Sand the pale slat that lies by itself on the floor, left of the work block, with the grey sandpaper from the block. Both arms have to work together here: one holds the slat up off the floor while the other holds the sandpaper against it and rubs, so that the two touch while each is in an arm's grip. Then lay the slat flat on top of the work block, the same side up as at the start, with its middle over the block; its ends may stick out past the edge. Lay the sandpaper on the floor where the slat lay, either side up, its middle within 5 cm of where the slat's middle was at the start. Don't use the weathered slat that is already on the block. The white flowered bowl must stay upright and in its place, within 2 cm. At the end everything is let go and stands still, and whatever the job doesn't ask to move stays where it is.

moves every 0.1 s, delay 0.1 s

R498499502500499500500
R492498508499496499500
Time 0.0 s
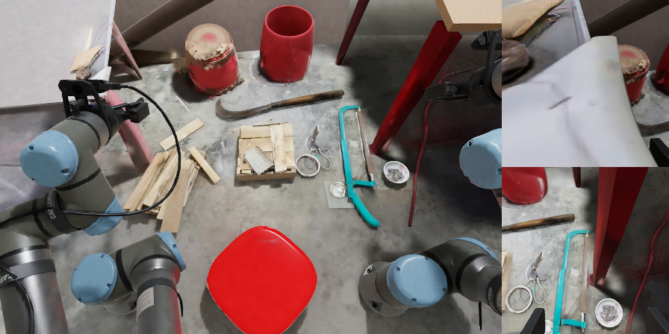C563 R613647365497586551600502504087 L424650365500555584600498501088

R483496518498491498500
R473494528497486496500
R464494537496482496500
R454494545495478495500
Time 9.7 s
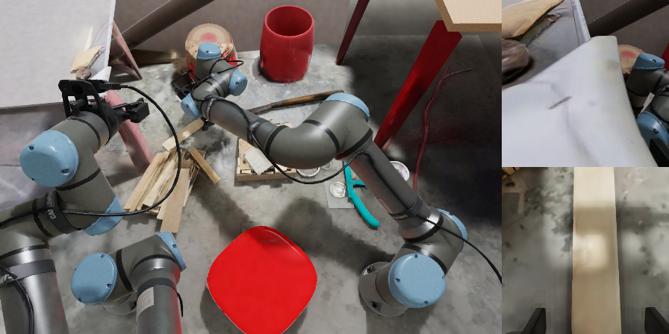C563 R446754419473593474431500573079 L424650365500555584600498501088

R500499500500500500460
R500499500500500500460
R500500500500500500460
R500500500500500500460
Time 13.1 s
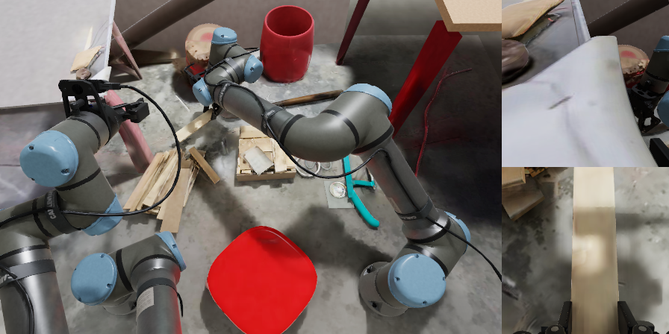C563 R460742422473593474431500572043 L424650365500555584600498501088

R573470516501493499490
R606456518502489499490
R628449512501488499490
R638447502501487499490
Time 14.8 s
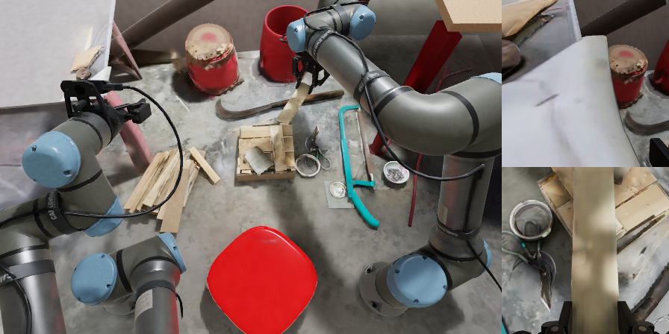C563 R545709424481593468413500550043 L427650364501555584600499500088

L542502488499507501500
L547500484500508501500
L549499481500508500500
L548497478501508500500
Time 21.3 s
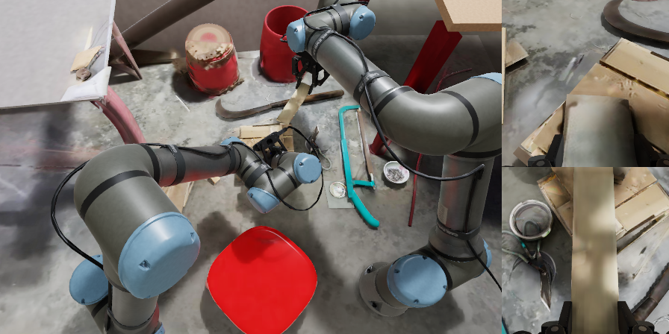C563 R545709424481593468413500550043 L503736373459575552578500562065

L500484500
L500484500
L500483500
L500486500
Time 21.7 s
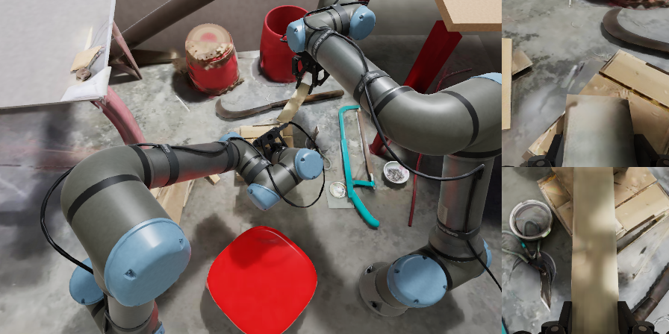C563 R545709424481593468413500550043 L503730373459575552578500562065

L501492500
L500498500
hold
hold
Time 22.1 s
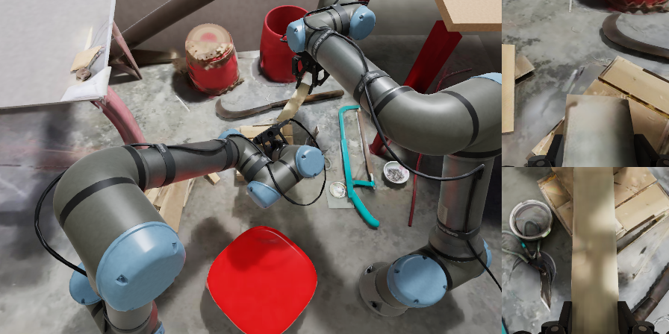C563 R545709424481593468413500550043 L503727373459575552578500562065

hold
L501500500500501500490
L502499500498504500490
L504497501497508499490
L506494502496512498490
L508491503496516497490
L511488503495519498490
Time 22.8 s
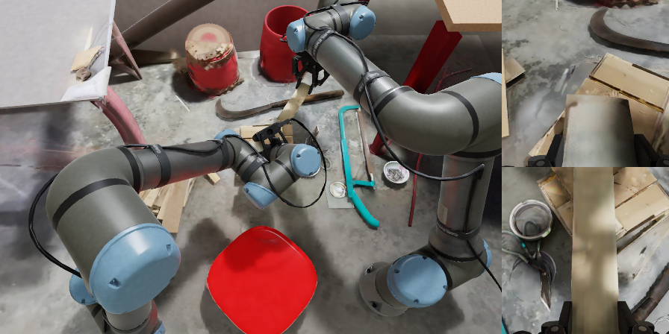C563 R545709424481593468413500550043 L505726374466577554585500553065

L512485503496522498490
L513482503497524498490
L513479503500526498490
L514477502501526499490
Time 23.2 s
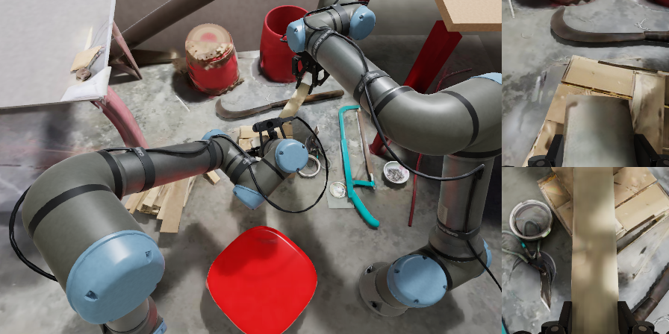C563 R545709424481593468413500550043 L510720375484580557596500528065

L513476502503526499490
L512475501504524500490
L510476501506522500490
L508479500506518501490
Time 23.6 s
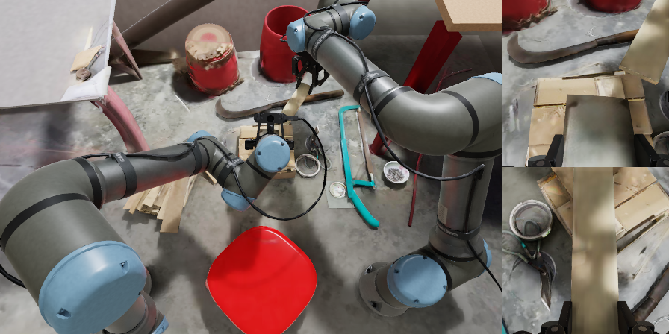C563 R545709424481593468413500550043 L514711376504578563600498496065

L505484500505514500490
L503490500503508500490
L501496500501504500490
hold
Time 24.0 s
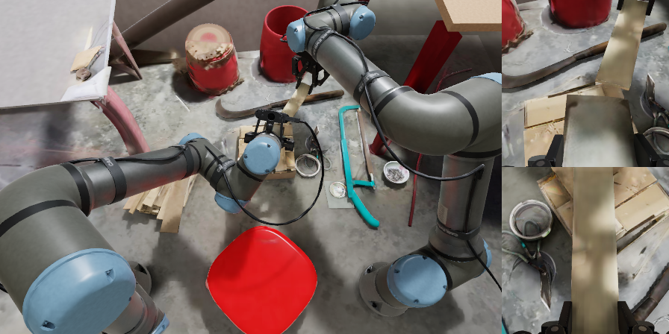C563 R545709424481593468413500550043 L516706376514574565598500480065

hold
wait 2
L500501505
L500502510
L504502514
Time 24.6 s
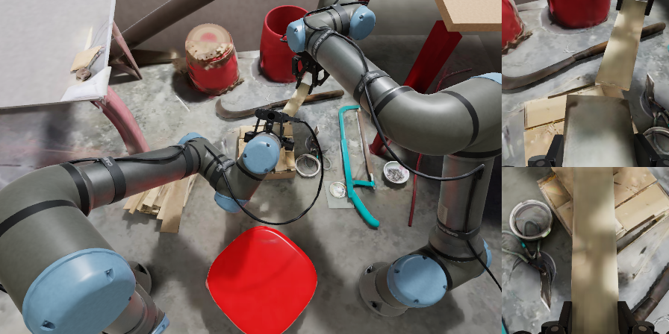C563 R545709424481593468413500550043 L516706376514575565598500479065

L507502515
L510501515
L509502515
L509502514
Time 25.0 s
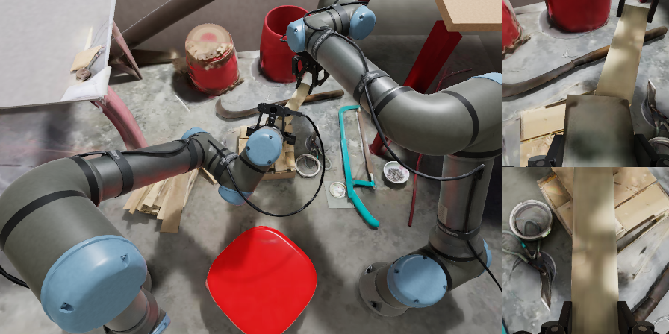C563 R545709424481593468413500550043 L518706382514575565598500479065

L507502511
L507502511
L508502512501500500490
L509502514
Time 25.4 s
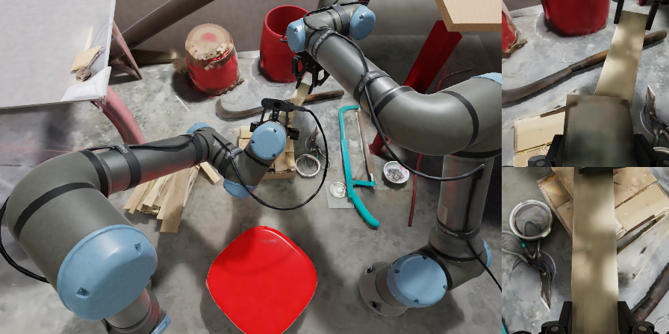C563 R545709424481593468413500550043 L521707386514574565598500479065

L510501515
L510501515
L507502511
L507502511
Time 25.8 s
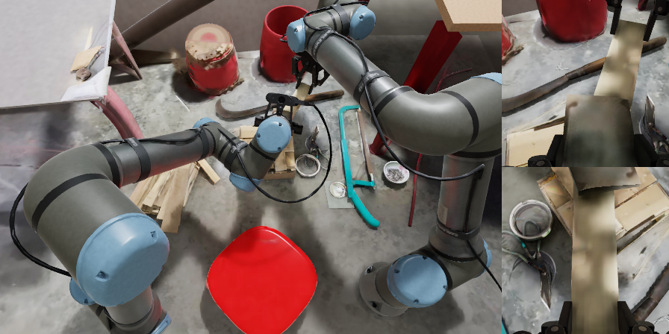C563 R545709424481593468413500550043 L524707391514574566598500479065

L507502512500500499490
L510502515
L509502514
L510501515501500500490
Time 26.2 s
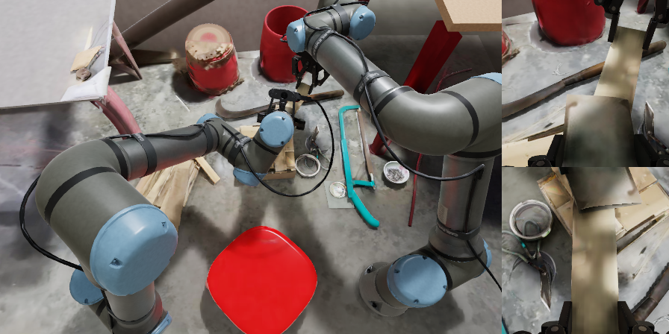C563 R545709424481593468413500550043 L526708395514574566598499480065

L509502515
L509502515
L509501515501500499490
L503502504
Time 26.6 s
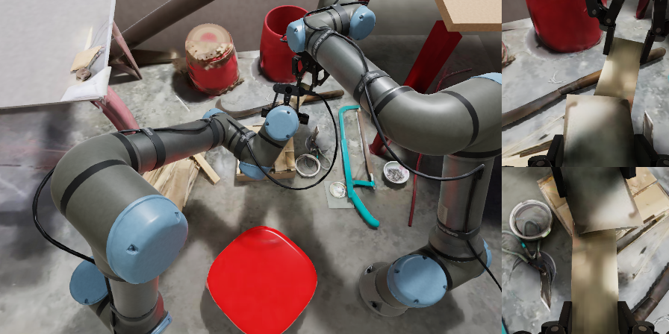C563 R545709424481593468413500550043 L529708401514573567598499480065

L497502494
L492503486
L492501485501500500490
L492501485
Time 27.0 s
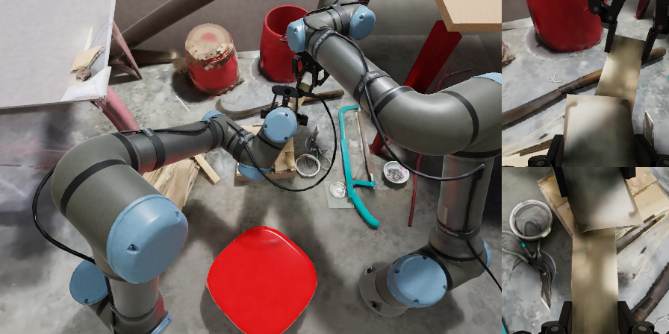C563 R545709424481593468413500550043 L528709399515573567598499480065

L492501485
L492501486501500499490
L492501486
L495501490
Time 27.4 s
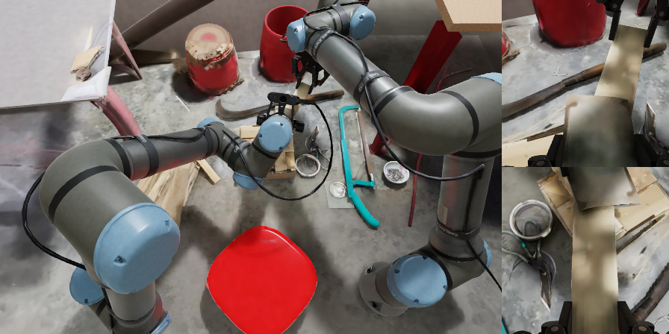C563 R545709424481593468413500550043 L525709394515572568598499480065

L502500500
L507500509
L510500514501500499490
L509501515
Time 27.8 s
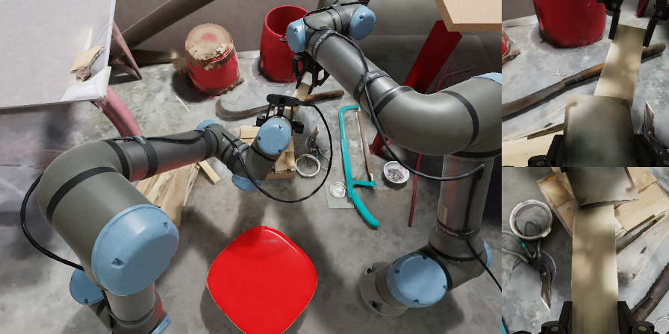C563 R545709424481593468413500550043 L525709394515571568598498480065

L510500515
L510500515
L510501514501500500490
L509501515
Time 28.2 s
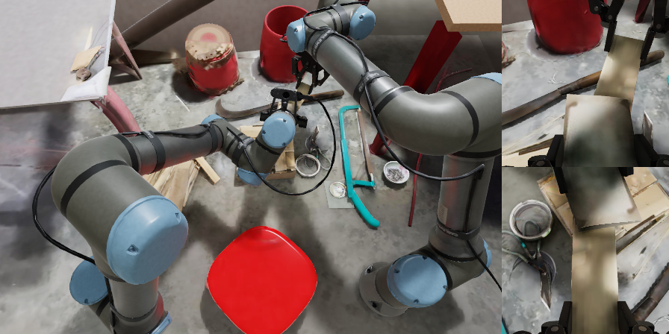C563 R545709424481593468413500550043 L528709399516571569598498480065

L503502505
L496502495
L492503486501500499490
L492501485
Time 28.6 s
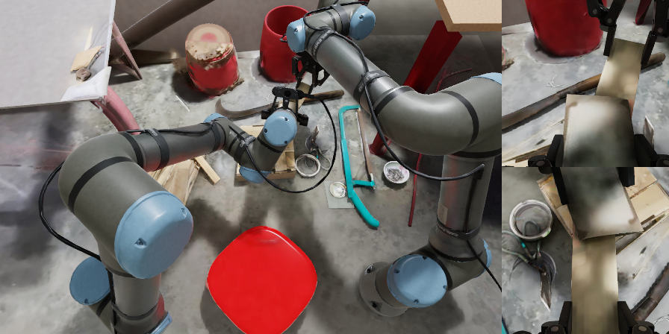C563 R545709424481593468413500550043 L529710400516570570598498480065

L492502485
L492502485
L492502486
L493502486501500499490
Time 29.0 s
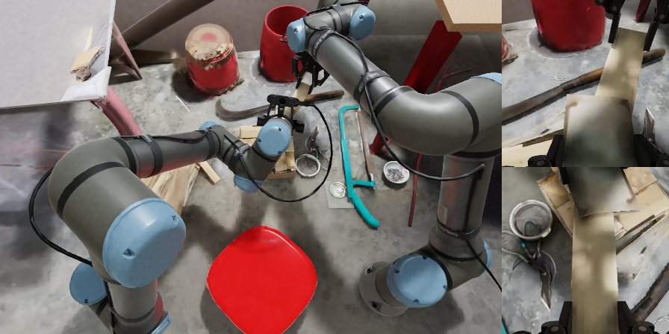C563 R545709424481593468413500550043 L526711395516569570598497480065

L495501491
L502500500
L507498509
L510499514
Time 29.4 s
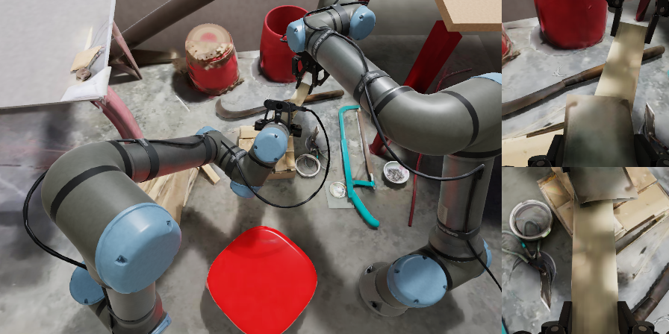C563 R545709424481593468413500550043 L525711393517568571598497480065

L509500514501500500490
L509501515
L509500515
L509499515501500499490
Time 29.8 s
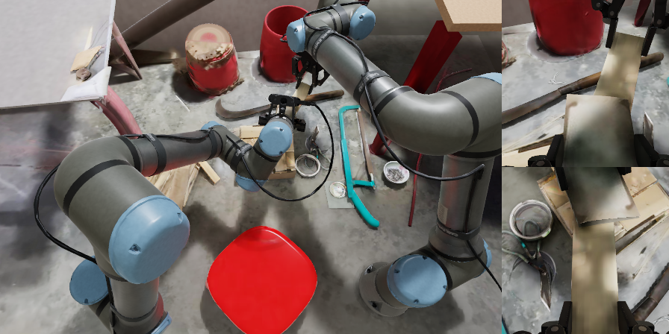C563 R545709424481593468413500550043 L528710398517568572598497480065

L509500514
L503501504
L497503495
L492504486
